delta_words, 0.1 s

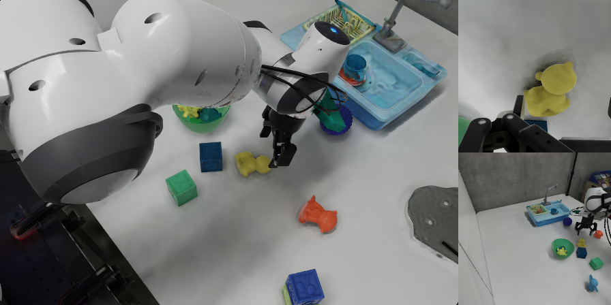R 92 753 492, -24 97 -7, 17 -3 -98, 88. Camera 826, 0 84 55, 100 0 0

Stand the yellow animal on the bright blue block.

R right 4 down 7 away 5 tipaway 1 ccw 2 close 1
